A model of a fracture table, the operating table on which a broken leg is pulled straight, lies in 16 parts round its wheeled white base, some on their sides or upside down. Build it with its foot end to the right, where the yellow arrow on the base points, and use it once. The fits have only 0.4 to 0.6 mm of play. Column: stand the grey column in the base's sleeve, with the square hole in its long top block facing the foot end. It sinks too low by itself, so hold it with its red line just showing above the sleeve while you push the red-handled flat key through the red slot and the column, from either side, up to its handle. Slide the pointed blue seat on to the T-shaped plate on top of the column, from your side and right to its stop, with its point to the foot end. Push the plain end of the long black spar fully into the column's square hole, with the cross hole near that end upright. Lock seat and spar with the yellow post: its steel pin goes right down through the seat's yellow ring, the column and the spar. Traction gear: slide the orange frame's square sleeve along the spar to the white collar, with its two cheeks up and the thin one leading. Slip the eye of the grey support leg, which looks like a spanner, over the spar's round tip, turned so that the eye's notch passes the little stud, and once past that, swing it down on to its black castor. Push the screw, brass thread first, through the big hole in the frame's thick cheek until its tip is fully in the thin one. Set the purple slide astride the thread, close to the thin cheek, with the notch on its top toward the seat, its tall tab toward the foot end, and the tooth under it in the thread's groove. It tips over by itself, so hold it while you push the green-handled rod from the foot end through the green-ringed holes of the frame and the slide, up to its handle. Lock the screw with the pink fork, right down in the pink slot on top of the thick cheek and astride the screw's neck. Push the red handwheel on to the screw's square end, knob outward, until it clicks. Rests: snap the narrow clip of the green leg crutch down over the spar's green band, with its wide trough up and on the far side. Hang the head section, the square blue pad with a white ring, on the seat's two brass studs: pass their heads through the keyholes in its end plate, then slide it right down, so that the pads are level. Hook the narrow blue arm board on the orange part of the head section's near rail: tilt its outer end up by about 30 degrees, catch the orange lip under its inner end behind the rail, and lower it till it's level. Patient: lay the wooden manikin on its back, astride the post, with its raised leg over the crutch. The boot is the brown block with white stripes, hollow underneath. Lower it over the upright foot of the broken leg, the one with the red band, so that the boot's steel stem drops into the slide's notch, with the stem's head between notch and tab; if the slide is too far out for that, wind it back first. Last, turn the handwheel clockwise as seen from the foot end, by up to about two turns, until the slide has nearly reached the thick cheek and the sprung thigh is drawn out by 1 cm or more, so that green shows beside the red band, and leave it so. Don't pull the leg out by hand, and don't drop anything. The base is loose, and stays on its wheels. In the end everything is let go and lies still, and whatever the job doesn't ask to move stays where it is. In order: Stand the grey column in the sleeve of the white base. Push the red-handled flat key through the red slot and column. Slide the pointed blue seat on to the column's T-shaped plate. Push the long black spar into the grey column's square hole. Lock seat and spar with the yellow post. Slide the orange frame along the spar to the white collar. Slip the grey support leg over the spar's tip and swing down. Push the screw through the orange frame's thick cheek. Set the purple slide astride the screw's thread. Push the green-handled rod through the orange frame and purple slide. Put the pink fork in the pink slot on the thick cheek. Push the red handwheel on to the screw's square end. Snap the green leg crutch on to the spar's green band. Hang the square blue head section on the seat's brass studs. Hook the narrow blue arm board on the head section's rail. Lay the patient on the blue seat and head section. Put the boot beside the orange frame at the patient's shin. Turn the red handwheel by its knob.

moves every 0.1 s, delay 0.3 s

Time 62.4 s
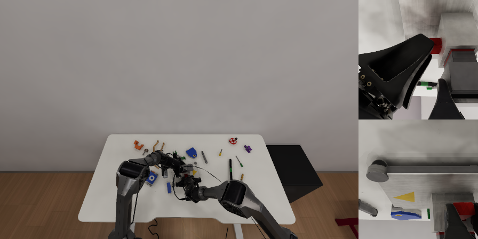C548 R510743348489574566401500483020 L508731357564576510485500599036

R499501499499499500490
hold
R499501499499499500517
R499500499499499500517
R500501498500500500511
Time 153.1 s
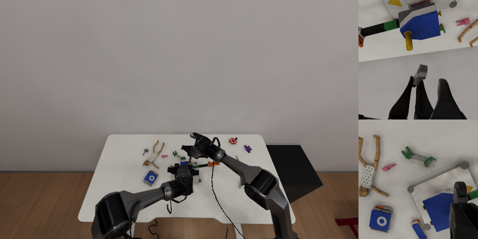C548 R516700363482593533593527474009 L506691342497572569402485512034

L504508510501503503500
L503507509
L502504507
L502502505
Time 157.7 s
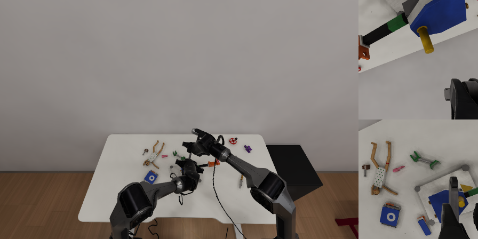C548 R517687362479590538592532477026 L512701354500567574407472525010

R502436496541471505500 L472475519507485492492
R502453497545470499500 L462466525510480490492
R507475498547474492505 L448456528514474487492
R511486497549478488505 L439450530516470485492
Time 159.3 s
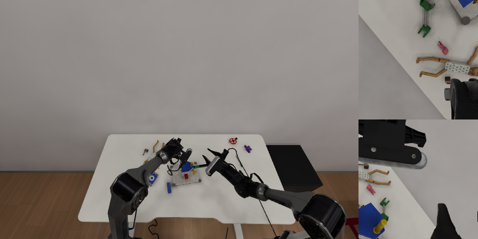C548 R533678353446523581559442556035 L491701367493592539451531419010

R496506512 L559470526483476448492
R497504510 L555460532484475448492
R499504507 L543457528481471453492
R500503504 L532458522476468458492
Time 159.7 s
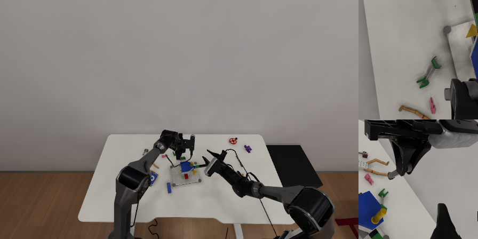C548 R533683355448525582557439555035 L509701372533591523495526404010

R500503503 L519469508468464468492
R501503503 L511479497462463476492
R501503503 L507487490459462482492
R501503502 L504489486458461485492
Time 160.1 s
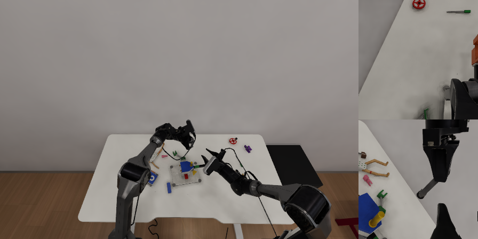C548 R532684357448525582557439555035 L520690381565573523535499406010

R500502502 L504488483458461486492
L504488482458462487492
L504488481459461487492
L503489481459461488492
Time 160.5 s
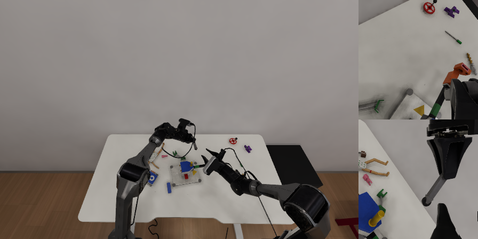C548 R532684357448525582557439555035 L521688380567571523567455441010

L503490482462463489492
L503490484466465490492
L504490486473472492492
L504490488479478493492
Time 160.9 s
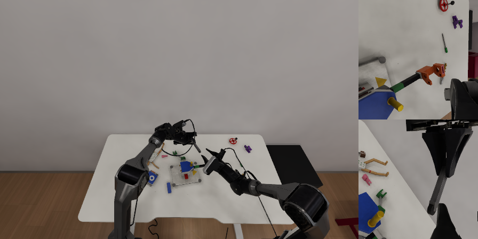C548 R532684357448525582557439555035 L520687375565574520575434501010

L504491490486486495492
L504492492490490496492
L505492493493494497492
L505492494495496497492
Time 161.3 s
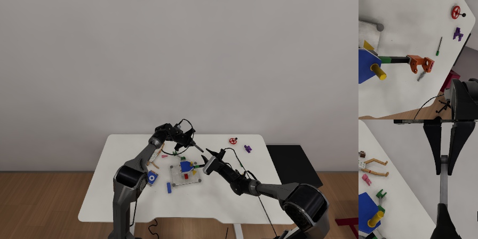C548 R532684357448525582557439555035 L519686372563575519563436543010

L505492494497498498492
L506491495
L506491495
L506491495
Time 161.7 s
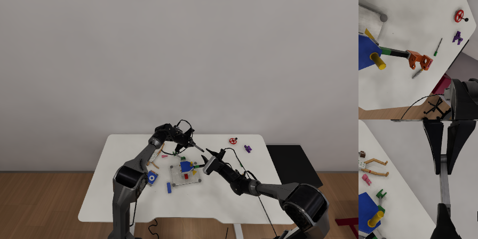C548 R532684357448525582557439555035 L519686371562576518558439554010

L505491496
L505492497
L503495498
L502496500
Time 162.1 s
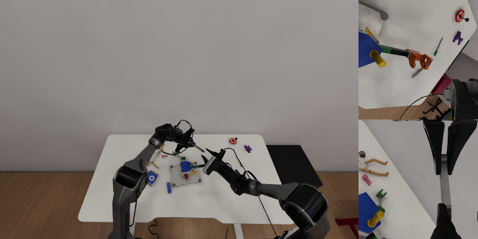C548 R532684357448525582557439555035 L519686371562576518558439554010

L501497500
L501498500
hold
hold
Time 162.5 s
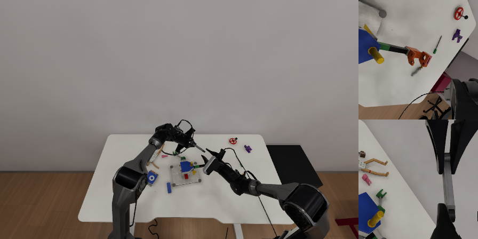C548 R532684357448525582557439555035 L520685370563576518558439554010

hold
hold
R495502507
R490504515501500501500
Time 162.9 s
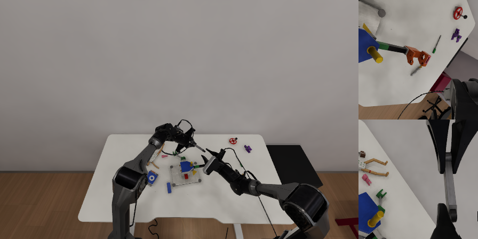C548 R532684357448525582557439555035 L520684370563575518558439554010

R487506520
R487507521
R489504517
R491503513
R494502507
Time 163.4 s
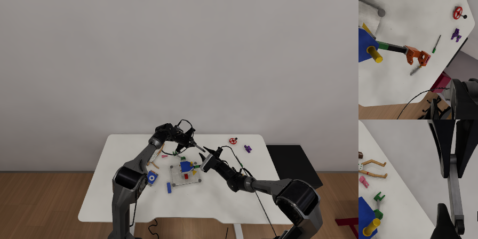C548 R529686362448524582558439554035 L520684370563575518558439554010

R496503505
R498503502499500500489
R499503501498500500489
R500502500498500500489
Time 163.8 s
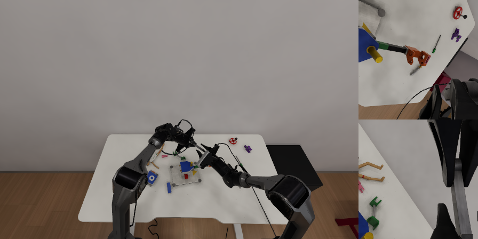C548 R526687367448522583558438553035 L520684370563575518558439554010

R500502499499500500494
R500502499499500500492
R500502499499500500494
R500502500499500500483
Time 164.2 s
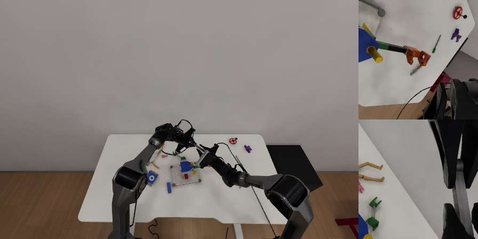C548 R526687367448523582558438553021 L520684370563575518558439554010

R500502500499500500485
R500501500499500500491
R500501500499500500491
R500501500499500500491
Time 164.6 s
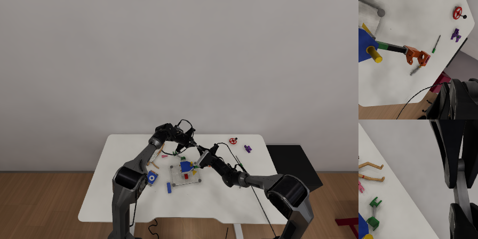C548 R526687367448523582558439553010 L520684370563575518558439554010

hold
L500501500500501500518
L500500500500501500518
L500500500500500500514
R500498500
R500497501
R500497501
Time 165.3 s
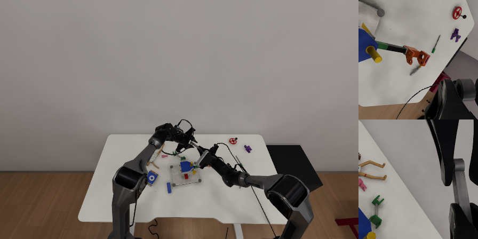C548 R526688367448525582558440555010 L520684370563575518557438554025

R500497501
R500497500
R500498500
hold
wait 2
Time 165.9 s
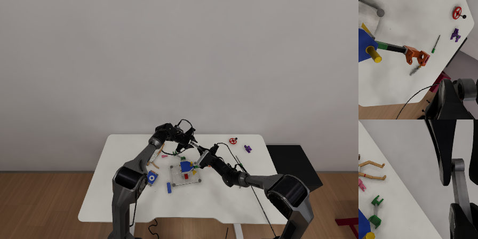C548 R526688367448524582558439554010 L520684370563575518557438554026

hold
R509507501495503502491
R518514502491507504491
R531526501483512507491 L493493498
R540534499478515510491 L487486496
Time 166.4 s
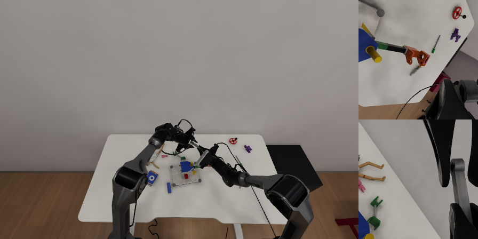C548 R526687367448524582558439554010 L520684370563575518557438554026

R555544494471522514491 L486490502497499496500
R564548490467527517491 L488498509493498493500
R568552484466531519491 L500523523489497487500
R567553480466533519491 L512545533486496483500
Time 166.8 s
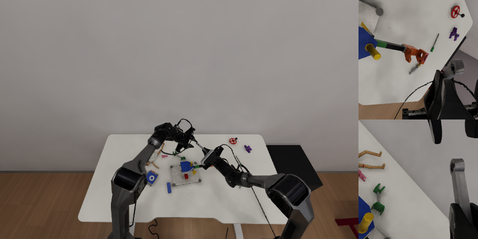C548 R535695367456534583568452555010 L520682369564575518557438554026

R554551479471530516491 L516563538484494481500
R542549480475525512491 L515569538484492481500
R530551483478519507491 L510561534487491483500
R524556483479515504491 L506552532491490485500
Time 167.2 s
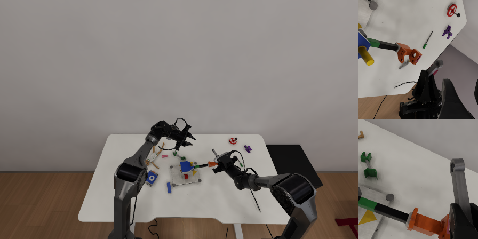C548 R557712363475556579590485540010 L520688376573567512546438564026

R513548484483511502491 L501539526494491488500
R503537486487508501491 L499530522496493491500
R494520491493505501491 L498521516498495494500
R488509494496503501491 L497516512499496496500
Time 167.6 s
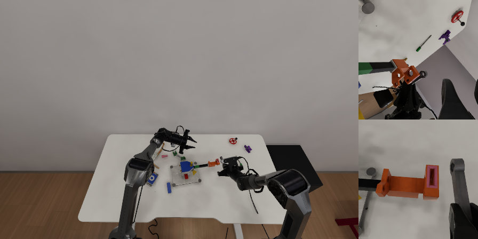C548 R566727357485571568598499522010 L524709385583555510528444578026

R487504496498502501491 L497512508499497497500
R489502496 L497510508500497498500
R493503496 L497507507
R496503497 L496505506
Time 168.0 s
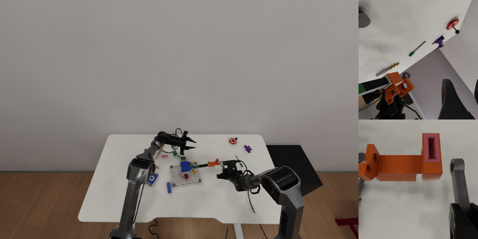C548 R566734355489576564599501516010 L524716389586549512520445581026

R497503498 L496504505
R497502498 L496504504
R497502498 L497504504
R497502498 L497504504
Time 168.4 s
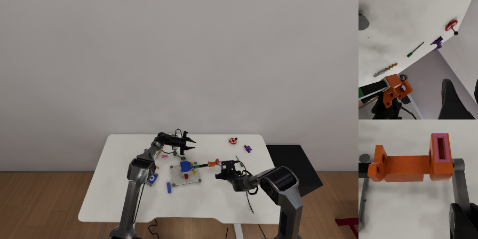C548 R564734355489576564599501515010 L524717389587548513518445582026

R498502498 L497504503
R499502498 L498503502
R500501498
hold
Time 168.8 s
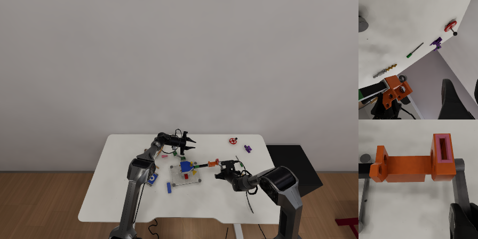C548 R564734355489576564599501515010 L524717390587548514518445582026

hold
hold
hold
hold
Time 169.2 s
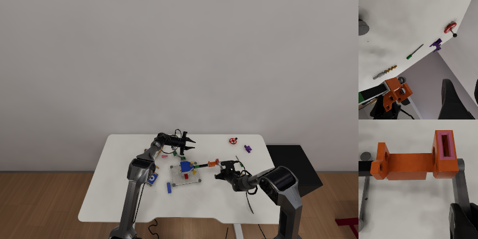C548 R564734354489577563599502515010 L524718390586548514517445582026

hold
R499499500
R499498499499499500491
R498498499
R497498500
R496496502
R496495502
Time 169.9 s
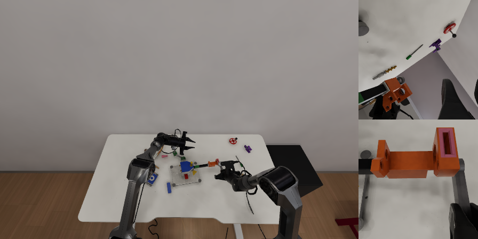C548 R564735354489578562599501515010 L523718390586548515517445582026

R496495503
R496496503
R494496502
R493495502
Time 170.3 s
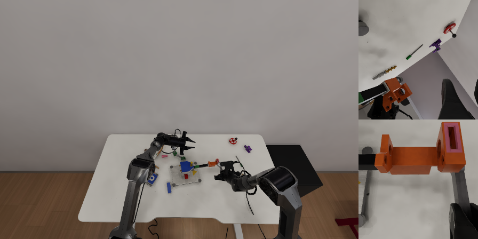C548 R563735353489578561599501516010 L523718390586548515517445582026

R493496502
R491496502
R490496502
R489496501
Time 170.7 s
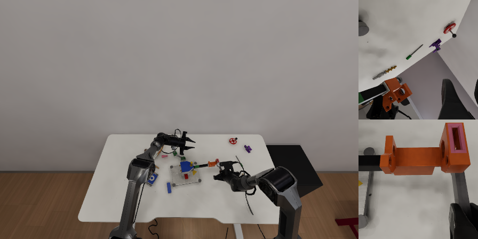C548 R562735353490578562599502515010 L523718390586548515517445582026

R490496501502497500491
R490497501502497500491
R491497502502496500491
R491497501502496500491
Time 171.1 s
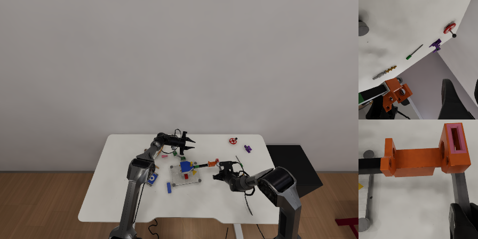C548 R562735353491578562599502512010 L523718390586548515517445582026

R491497501502496500491
R491497501502496500491
R491497501502496500491
R492498500501496500491
R493498500501496499491
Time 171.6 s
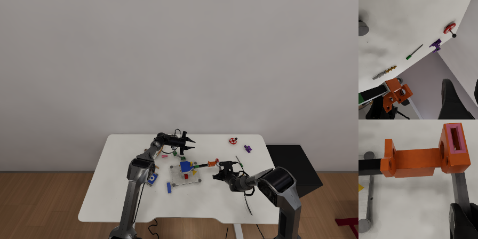C548 R561735353491578562599503511010 L523718390586548515517445582026

R493498500501497499491
R495499500
R497499500
hold
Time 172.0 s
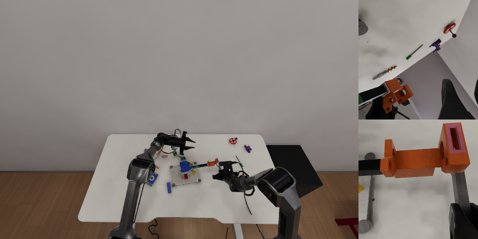C548 R561734353490577563599503512010 L523718390586548515517445582026

hold
hold
hold
R503500501
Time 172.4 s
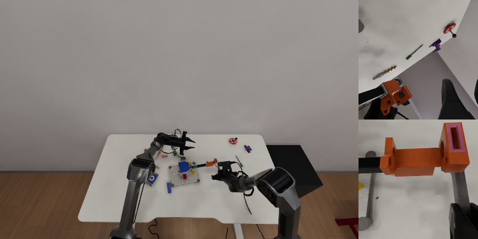C548 R559734353489577563599502515010 L523718390586548515517445582026

R506500502
R507500502
R508500502
R509500501
R510500501500503501491
R510500501499504501491
R510500500499504501491
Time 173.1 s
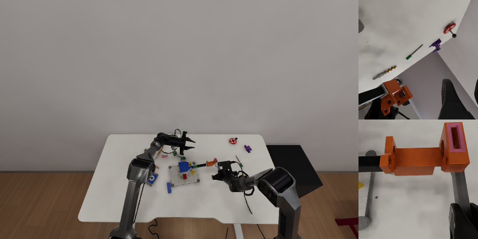C548 R559734354488577563599501517010 L523718390586548515517445582026

R510500500499504501491
R510500501500504501491
R510500501500504501491
R510500501500504501491
R509500500500504502491
R508500500499504501491
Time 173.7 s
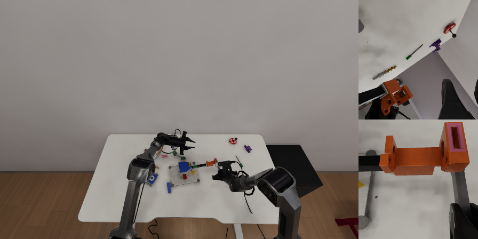C548 R560734354488577563598501518010 L523718390586548515517445582026

R507500500500504501491
R506500501500503501491
R505501500
R504501500
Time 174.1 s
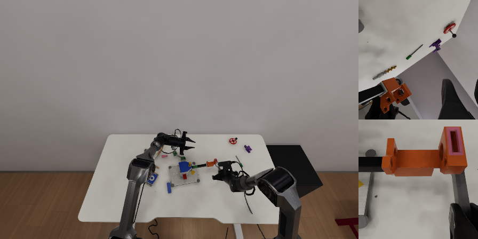C548 R560734353488577563598501517010 L523718390586548515517445582026

hold
hold
hold
R500500502
